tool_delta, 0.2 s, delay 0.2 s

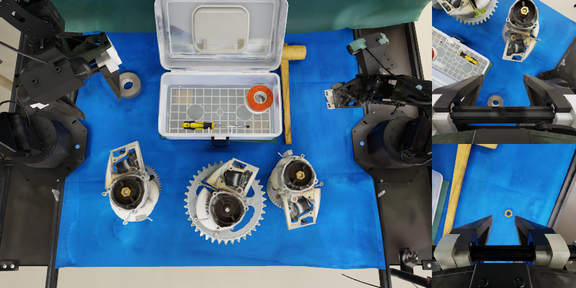R 324 705 289, -18 91 37, 95 5 32, 36. L -210 476 175, 22 90 -37, -87 1 -49, 62. Camera 784, 0 98 21, 100 0 0

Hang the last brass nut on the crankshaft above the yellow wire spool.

R493508522498499498501 L498499500501500498501
